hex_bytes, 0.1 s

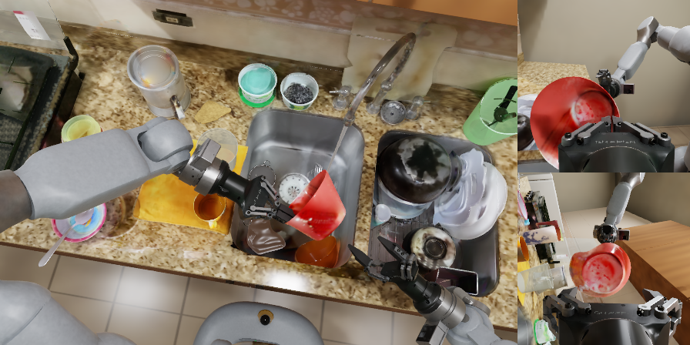R 211 772 124, -76 -28 58, 34 -94 0, 101. L 78 729 155, 86 32 -40, -37 -14 -92, 3. Camera 1265, 0 94 33, 100 0 0

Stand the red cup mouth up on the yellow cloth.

8008008008008008000006807C76A38A26B17E1FFF
